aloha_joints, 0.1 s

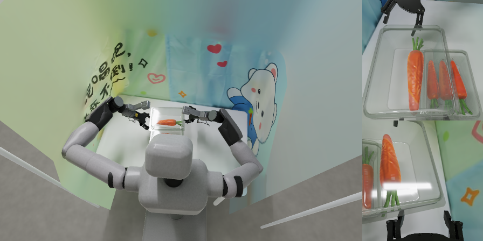R joints 34 36 -39 -99 -2 31 51, 495 -31 156, 40 62 -67, 91 -18 37, 70. L joints -71 65 85 -90 -38 12 -63, 425 198 142, 4 -63 -78, -100 -6 0, 70. Camera -194 -33 1319, 48 3 -87, 7 -100 1
[-1.237, 1.141, 1.492, -1.563, -0.658, 0.205, -1.095, 1.00, 0.593, 0.635, -0.684, -1.734, -0.028, 0.542, 0.898, 1.00]

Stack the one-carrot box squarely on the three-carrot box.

[-1.219, 1.218, 1.498, -1.670, -0.658, 0.205, -1.069, 1.00, 0.524, 0.680, -0.657, -1.849, -0.001, 0.606, 0.883, 1.00]
